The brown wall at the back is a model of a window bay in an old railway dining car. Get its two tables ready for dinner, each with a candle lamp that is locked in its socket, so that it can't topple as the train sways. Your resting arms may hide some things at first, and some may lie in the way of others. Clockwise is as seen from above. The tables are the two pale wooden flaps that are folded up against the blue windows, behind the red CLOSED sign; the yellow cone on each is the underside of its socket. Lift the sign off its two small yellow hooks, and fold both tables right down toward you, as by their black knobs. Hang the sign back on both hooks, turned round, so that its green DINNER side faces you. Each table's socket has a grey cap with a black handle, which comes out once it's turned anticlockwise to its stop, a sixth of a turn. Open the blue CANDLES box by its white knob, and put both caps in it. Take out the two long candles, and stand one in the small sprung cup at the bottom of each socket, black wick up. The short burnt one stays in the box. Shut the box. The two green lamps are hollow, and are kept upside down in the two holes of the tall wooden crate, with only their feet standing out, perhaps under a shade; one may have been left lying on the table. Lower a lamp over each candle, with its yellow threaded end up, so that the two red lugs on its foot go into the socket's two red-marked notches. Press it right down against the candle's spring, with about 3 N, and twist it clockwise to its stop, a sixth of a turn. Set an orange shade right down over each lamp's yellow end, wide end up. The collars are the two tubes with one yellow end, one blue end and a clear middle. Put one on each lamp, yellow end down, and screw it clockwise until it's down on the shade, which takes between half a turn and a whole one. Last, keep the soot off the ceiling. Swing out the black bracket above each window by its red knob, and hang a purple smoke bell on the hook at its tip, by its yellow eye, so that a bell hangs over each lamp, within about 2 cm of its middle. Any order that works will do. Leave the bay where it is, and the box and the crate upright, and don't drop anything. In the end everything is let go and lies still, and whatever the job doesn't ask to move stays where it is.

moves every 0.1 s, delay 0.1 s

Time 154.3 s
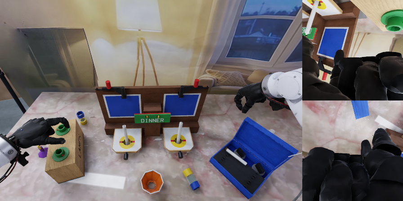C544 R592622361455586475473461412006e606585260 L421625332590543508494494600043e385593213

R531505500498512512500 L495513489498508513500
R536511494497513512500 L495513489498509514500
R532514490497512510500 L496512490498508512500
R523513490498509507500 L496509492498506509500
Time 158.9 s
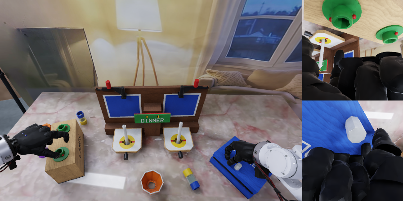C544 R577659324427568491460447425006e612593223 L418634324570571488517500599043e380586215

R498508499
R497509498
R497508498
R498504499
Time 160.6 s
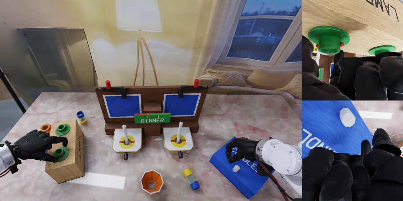C544 R576653324427568491460447425006e613590222 L412645326569571488517500599043e381589218

L499502500499501500460
L498502500499500501475
L499502499499500500475
L499502499499500500475
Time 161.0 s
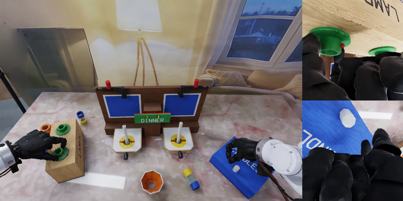C544 R576653324427568491460447425006e613590222 L412645326570571488518499598029e381589219

L499499499
L499495499
L499483499
L500473500
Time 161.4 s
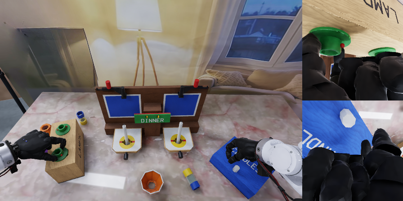C544 R576653324427568491460447425006e613590222 L412644325570571487518501598029e380588218

L501467502
L501468501
L501468501
L501468501
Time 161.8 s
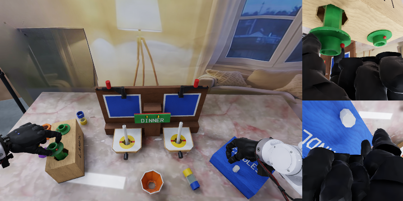C544 R576653324427568491460447425006e613590222 L411633325570570487517501598029e379584216

L501470501
L501474501
L501479501
L501487501
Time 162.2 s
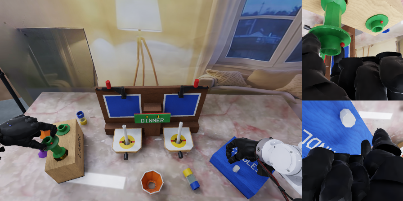C544 R576653324427568491460447425006e613590222 L411623325570571487517501598029e378582215

L501489501
L502489500
L502488501
L502489501
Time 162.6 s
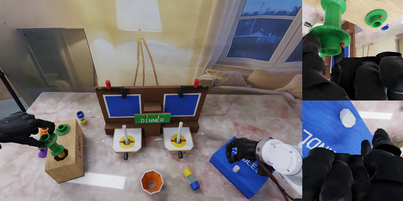C544 R576653324427568491460447425006e613590222 L411619325569571487517501598029e378581215

L501490501
L501490501
L501489501
L501492500
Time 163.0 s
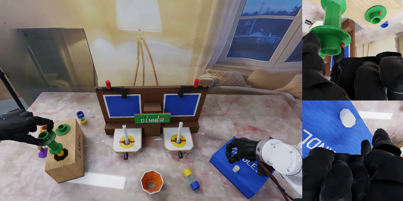C544 R576653324427568491460447425006e613590222 L411616325569571487518501598029e378581215

L501496500
L502498500
L502498500
L502498500
L501498501
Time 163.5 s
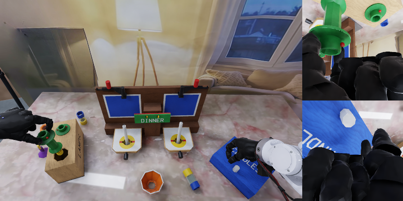C544 R576653324427568491460447425006e613590222 L412615325569571487518501598029e378581215

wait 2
R489490503501495501500 L508496499505501498490
R478481505502491502500 L515493498509503496490
R482484505503493502500 L512495498506503497490
R482485505503493502507 L513495498506503497490
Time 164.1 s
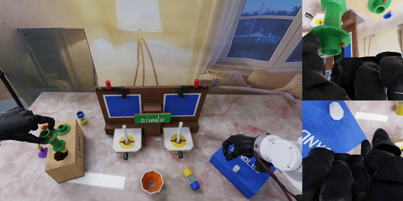C544 R572648325427567487466448422006e613590224 L415613325571569490520493598029e379584213

R477481505503491502507 L517492497509503496490
R474477506504490503500 L519492496509503496490
R474477506504489503507 L519491496509504496490
R473477506504489503507 L520489495510505495490
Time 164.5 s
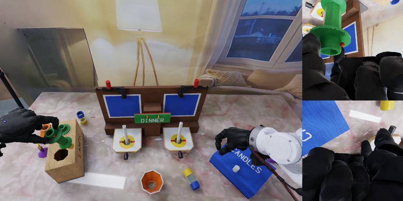C544 R563641327427566481478451416011e613590227 L421610324575566495523481595029e383588210

R471475507505489503500 L520489495510504495490e507507493
R471475506505489503507 L520489495510504495490e506505493
R471474506505489503507 L521490494510504495490
R471474506504489503500 L521490494510504495490
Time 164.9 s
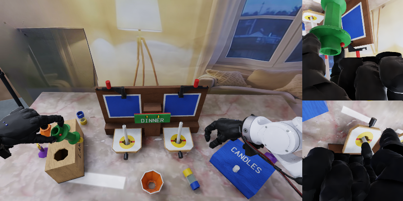C544 R553631329429565473493455411020e611592233 L428605322579561501526465590029e386592208

R471474505505489503507 L521488495510504495490
R472473504505489503507 L521487495510504495490e504504497
R472473503505488503500 L521487494511504495490e502501497
R472473504505488503507 L521489493510504496490
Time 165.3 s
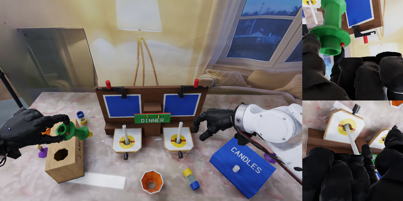C544 R542621331431564466509461408027e608594240 L436600320583555505528450582029e389596206

R472474504505489503507 L520489493509504495490
R472473504505489503500 L520487494510504495490
R472473504505489502506 L520487493511504495490
R473473505505489502506 L521487493511505495490e502503501
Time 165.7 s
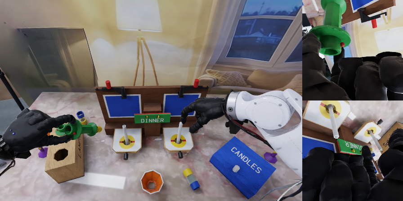C544 R531611332435564459525467409035e604596249 L444595317587548508528437572029e392599205

R472473505505489503500 L521487493510505495490e499500503
R472473505505490503500 L521489492509504496490
R472474504506489502500 L520488492510504495490
R472473504506489502500 L520487493510504495490
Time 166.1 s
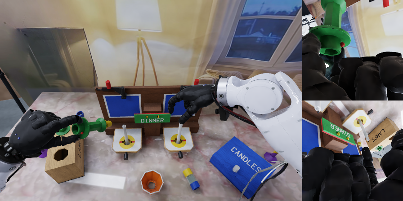C544 R521600334440565454539475412039e599596259 L451590314591541510527425561029e394601206

R472473503505489502500 L520487494510504495490
R473473502505489502500 L520486493511504495490
R473474501505489502500 L519487493511504495490
R473473499505489502500 L520486492511504495490
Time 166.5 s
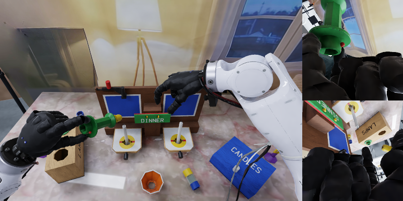C544 R510590335445567450553482417039e592593269 L459585311594533510524415547029e397605208

R474474496505488502500 L519487492510504495490
R478477496505489501500 L518488493509504496490
R485485498503494501500 L512492496506503497490
R488487497503495501500 L510493496505502497490
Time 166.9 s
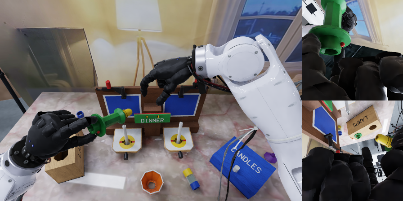C544 R501580334452570447565488425039e586590277 L466580307596525509521408534029e400609211

R489489495503494500500 L509494496505502498490
R489489495502494500500 L509494496505502498490
R491491496502495501500 L507495497504501498490
R492493497502496501500 L506497498503501498490
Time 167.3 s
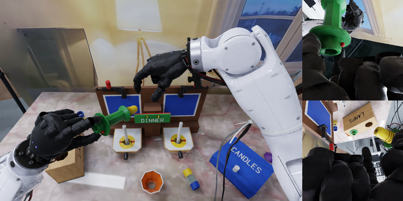C544 R498576333455571446571491430039e583588280 L469578306597522509519406528029e401610213

R493494497501497500500 L506497498503501499490
R494495497501497500500 L505497499502501499490
R494495498 L505497498502501499490
R494495498501497500500 L505497498503501499490
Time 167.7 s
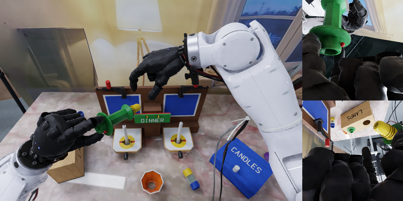C544 R495574332457572446573493432039e581587281 L471576305598520508517404524029e402611214

R495496498 L504498498
R497498499 L502499500
R498500499
R498500499
